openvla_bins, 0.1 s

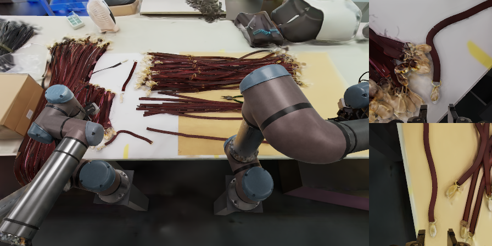R 669 16 853, 0 49 87, 18 -86 48, 30. L -439 60 921, -4 52 85, 68 64 -36, 28. Camera 970, 0 -49 -87

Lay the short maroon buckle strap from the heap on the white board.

128 128 128 128 128 128 88 129 122 121 129 129 127 84
